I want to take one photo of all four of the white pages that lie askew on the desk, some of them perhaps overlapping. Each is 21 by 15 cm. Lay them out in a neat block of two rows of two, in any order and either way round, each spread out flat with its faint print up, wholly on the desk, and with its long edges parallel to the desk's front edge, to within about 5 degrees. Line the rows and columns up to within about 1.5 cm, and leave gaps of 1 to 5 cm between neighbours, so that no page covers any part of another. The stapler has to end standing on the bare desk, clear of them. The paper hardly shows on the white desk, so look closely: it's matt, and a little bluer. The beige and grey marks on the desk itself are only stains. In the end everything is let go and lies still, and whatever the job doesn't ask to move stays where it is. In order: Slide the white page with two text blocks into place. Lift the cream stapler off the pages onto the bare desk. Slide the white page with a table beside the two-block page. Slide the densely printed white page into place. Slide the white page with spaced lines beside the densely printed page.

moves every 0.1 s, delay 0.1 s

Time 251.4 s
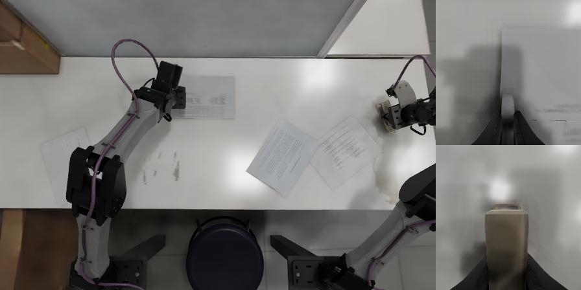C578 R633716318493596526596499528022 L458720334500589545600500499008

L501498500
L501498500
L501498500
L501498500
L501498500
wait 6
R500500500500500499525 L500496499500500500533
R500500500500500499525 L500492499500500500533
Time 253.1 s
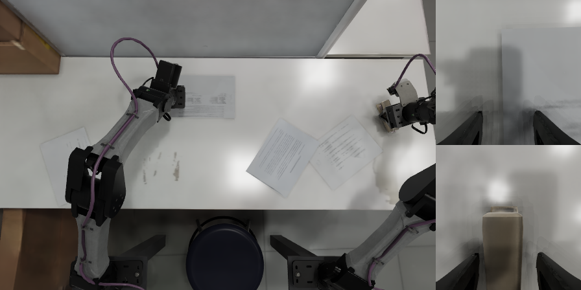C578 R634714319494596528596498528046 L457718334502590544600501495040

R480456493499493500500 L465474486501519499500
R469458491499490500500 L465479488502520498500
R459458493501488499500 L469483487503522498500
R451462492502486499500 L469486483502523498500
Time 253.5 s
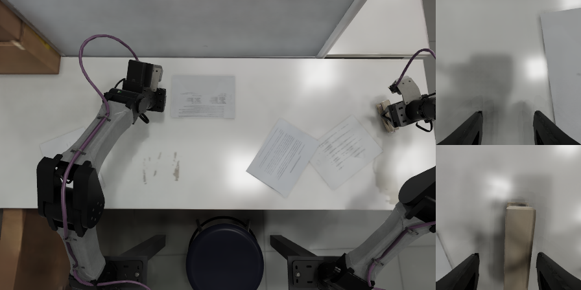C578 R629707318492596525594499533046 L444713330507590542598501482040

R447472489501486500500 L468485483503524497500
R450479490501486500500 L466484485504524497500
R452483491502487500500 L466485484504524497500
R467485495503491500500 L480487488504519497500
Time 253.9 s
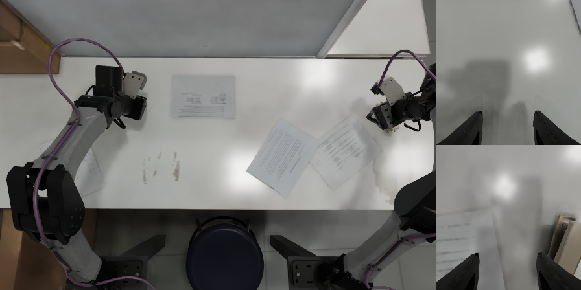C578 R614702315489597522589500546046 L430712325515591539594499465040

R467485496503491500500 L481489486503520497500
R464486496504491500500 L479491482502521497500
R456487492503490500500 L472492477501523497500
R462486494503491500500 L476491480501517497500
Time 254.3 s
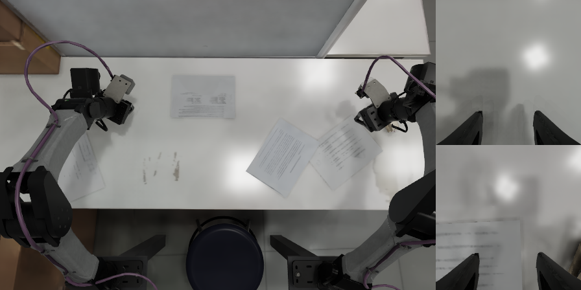C578 R604702313487597521584500554046 L421711323522590537587499450040

R463487496504491500500 L476492479501518497500
R464490495504491500500 L479493477501520496500
R457494491503490501500 L474494474501523496500
R466492493503492501500 L481493479501518496500
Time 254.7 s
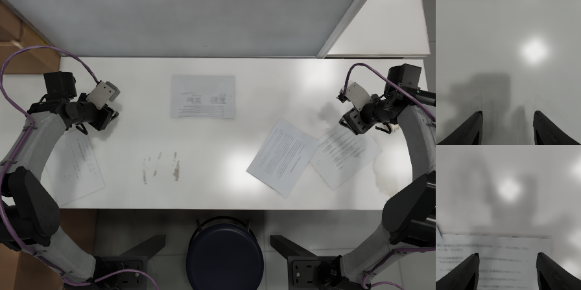C578 R592702312485597520579499562046 L409712319527590534579499439040

R464493495503491501500 L478495480501518496500
R463496495504491501500 L479497482501520496500
R457499492503489501500 L474500480501523495500
R453504491503488501500 L470509476499523495500
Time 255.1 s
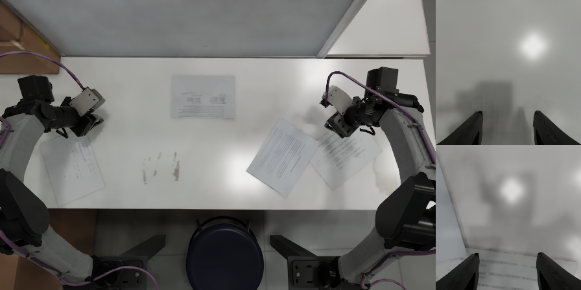C578 R581705310483597518573500569046 L398710315531590531569501428040

R456507493504488501500 L472516473497523494500
R463508494504490501500 L480516473497522494500
R473504497504492501500 L491512478497519494500
R480503499504494501500 L497509481498516493500
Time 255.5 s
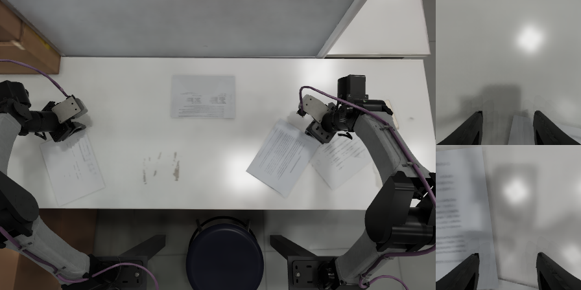C578 R568711307481597515564500577046 L385714311535590525555501417040

R485505499504495501500 L500508484498514493500
R488509496502496502500 L501509485498511493500
R489509495501497502500 L502509485498509493500
R489509495500497502500 L503508486498507493500
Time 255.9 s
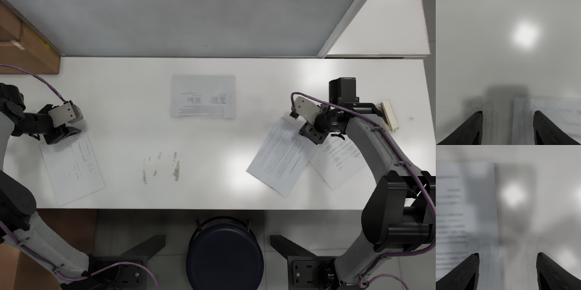C578 R564713308481596518561497579046 L381716309538590520544501410040

R489509494500497502500 L504506489498506493500
R490511493499497502500 L505507490498504493500
R491513491498498502500 L506508490498502493500
R492514492498498502500 L506510490498501492500
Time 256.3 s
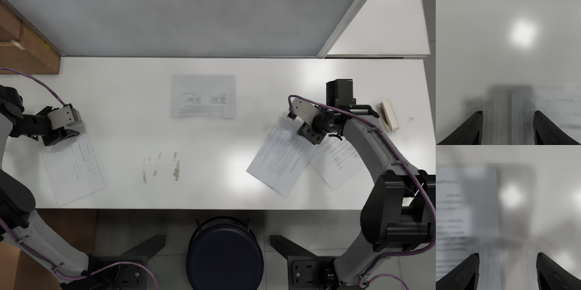C578 R563714308481596519560496580046 L380718309539590518540501408040

R492512491498498502500 L507509490498501492500
R492509491497499502500 L507509490497501492500
R493506492498499502500 L508506492498500493500
R493505492498499502500 L509504493498500493500
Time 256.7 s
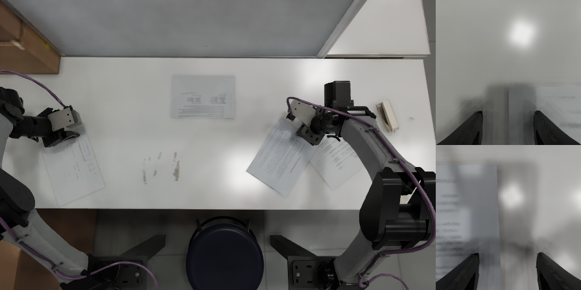C578 R563716308481596519560496580046 L379720308539590517539501408040

R493505492498499502500 L509502493498500493500
R493505491497499502500 L508502493498500493500
R494504492497499502500 L508502493498500494500
R496502495 L506502493498500495500
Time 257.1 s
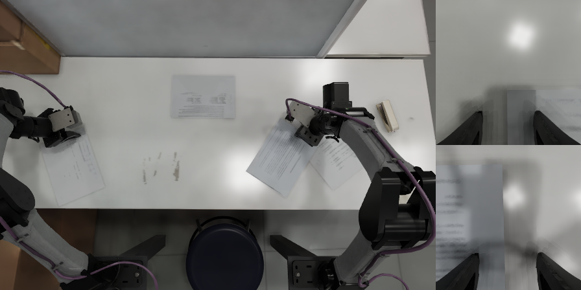C578 R562717307480596519559497581046 L380720308542589517539499408040

R498501496 L505502494498500497500
R500501497 L504502495
L502503496
L501502498
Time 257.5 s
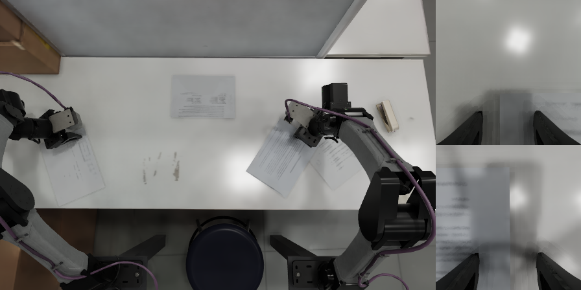C578 R561717307479596518559498581046 L381720307544588517539498408040

hold
hold
hold
R501500500500500499460 L500501499500500500460
R501500500500500499460 L500501499500500500460
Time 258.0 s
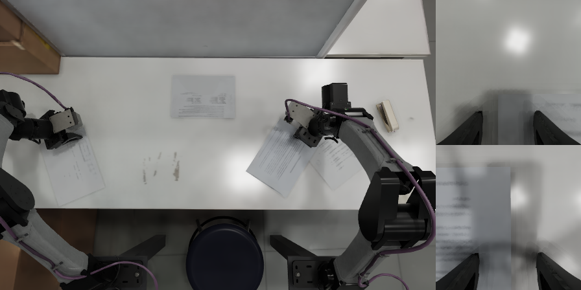C578 R561717307478596518559498581035 L382720306545588516539497408029

R501500501500500499476 L498501500500500501483
R501500501500500499492 L498501500500500502492
R501500500500500499493 L498501500500500501492
R501500501500500499493 L498501500500500501492
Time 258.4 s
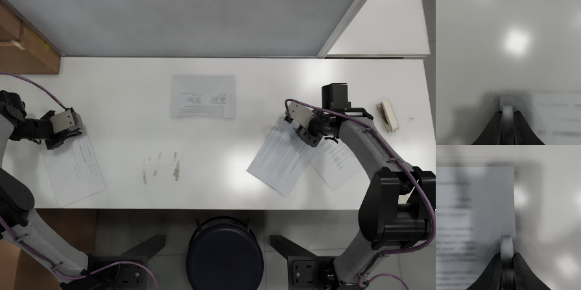C578 R561717306478596517559499581008 L382720306546587516539497408008

R502494505500503499493 L506495502500497501492
R504488509500506499493 L513489505500493501492
R507486517501511499493 L527487507500487501492
R509486525502516500493 L538486509499481501492
R509490523501516500493 L539486511500482501492
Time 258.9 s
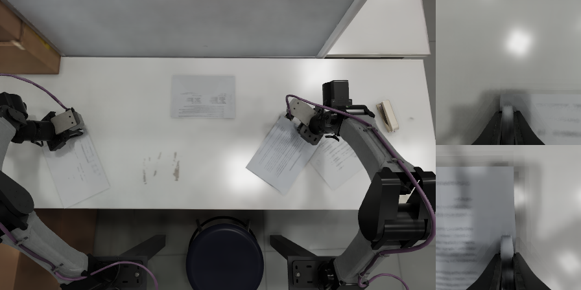C578 R561715309479596518562499578008 L385720305544588519546496411008

R510494522500518500493 L540486517502480502492
R511496522500519499493 L537486520504477502492
R511496520501517499493 L529486519504479502492
R511496522502518499493 L533486519505478502492
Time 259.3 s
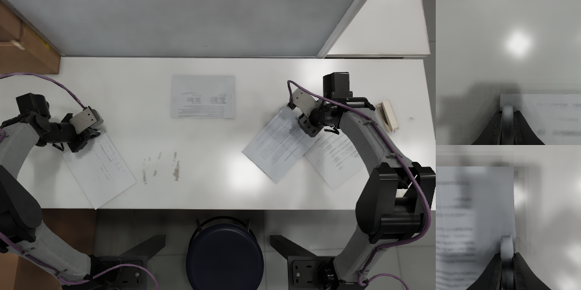C578 R563714314482596520573499568008 L399720304540589522560493420008

R512495524502520499493 L535486519505476502492
R511495524502518499493 L531486516505478502492
R512495524502519499493 L536486517505478501492
R511495523502520499493 L537487516506476501492
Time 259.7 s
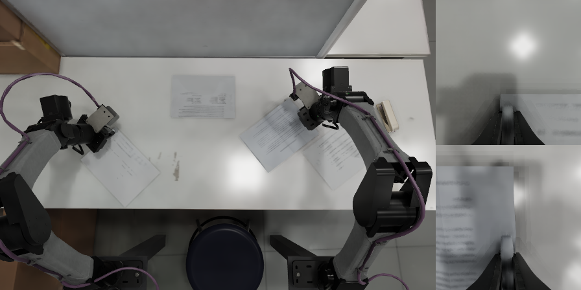C578 R564715319486597522583499557008 L410720305534590528573494432008

R511494522502518499493 L533487514506478501492
R510494522502519500493 L537487512505478500492
R510494522502519500493 L539487511505476500492
R509495521502518499493 L535487510505478499492
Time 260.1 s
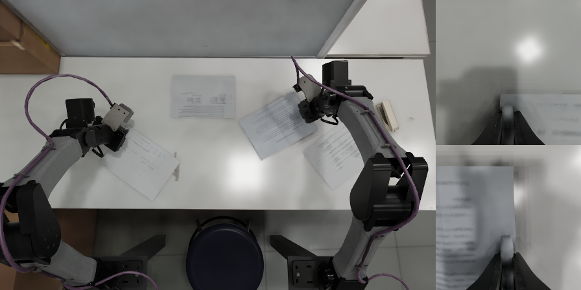C578 R566715324490597523590499543008 L421720305525591534584497447008

R508495521502518499493 L539487507505478499492
R508495521502519499493 L540487506505476499492
R508495520502518499493 L538487505504477499492
R507495521502519499493 L542487503504477498492
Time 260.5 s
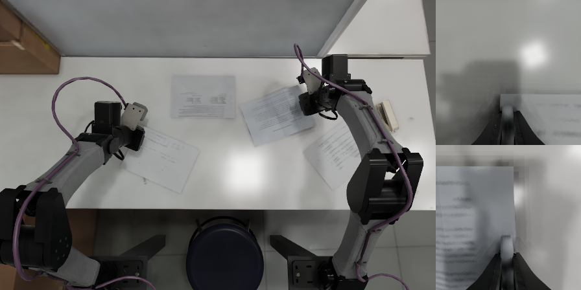C578 R568715329493597524596500528008 L433720305516591539593499463008

R505495519502518499493 L539487503505477498492
R504495519502517499493 L536487503505478498492
R502495514502513499493 L529487505505483498492
R502496513502511499493 L523489507505484498492
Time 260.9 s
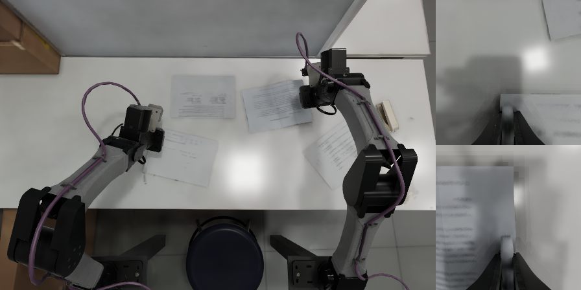C578 R569715333497597524599500513008 L446720302509591541598500479008

R502497512502510498493 L519490509505486498492
R502497513503509498493 L518490510505487498492
R502497512503508498493 L519491510505490498492
R502497511503507499493 L518491509505491498492
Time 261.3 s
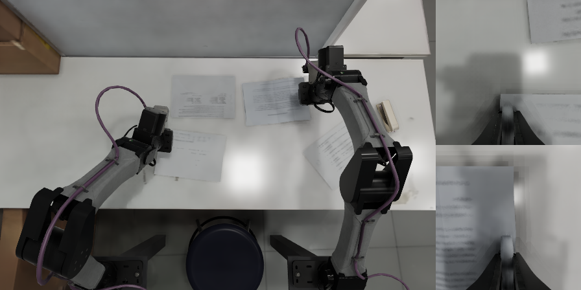C578 R569716334499597524600499505008 L451720301504591542599501489008

R502496511503506499493 L515492509505493498492
R502497511504505498493 L514493508504494499492
R502497511504505498493 L515494508504494499492
R502498512504504498493 L516495507504495498492
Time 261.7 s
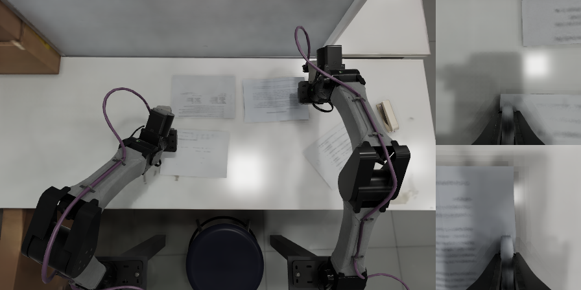C578 R569716335501597523600499500008 L453720301500590543600502496008

R502498512504504498493 L516495507504496498492
R502497512504503499493 L514495506503497498492
R502495511504502499493 L513495507503498497492
R502494511504502498493 L512495506503499497492
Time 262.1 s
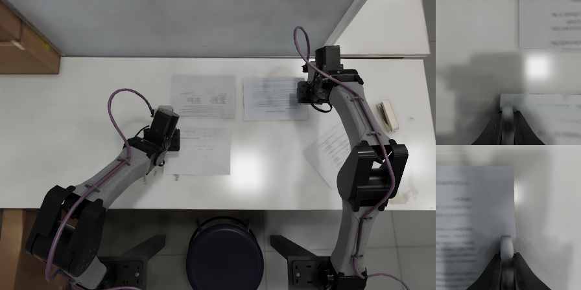C578 R569717335501597523600499498008 L454720302499590544600502499008

R502494510504502498493 L511495506503499497492
R502494510504502498493 L511495506503500498492
R502495508503501499493 L511495506503500498492
R501497507503501499493 L510495506503500498492
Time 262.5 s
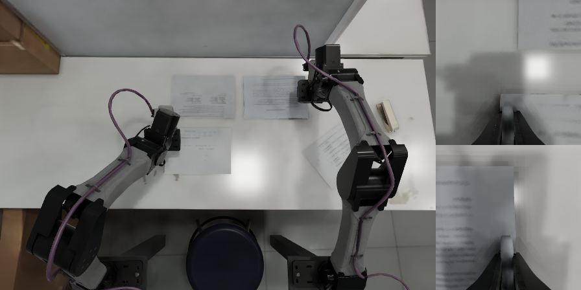C578 R569716337502597525600498497008 L455720302499590544600502500008

R501498505 L508496505502500498492
R500500502 L504496504
L502496504
L501496504
